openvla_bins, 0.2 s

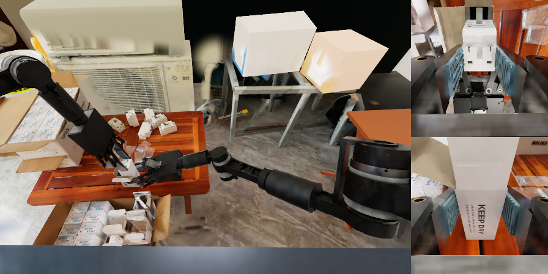R -275 142 725, -92 25 31, 1 -76 65, 38. L -274 88 661, 24 63 74, 0 -76 65, 33. Base. Camera 704, 0 -65 -76

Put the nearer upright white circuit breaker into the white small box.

128 128 128 128 128 128 103 128 131 132 128 128 128 85 128 128 128
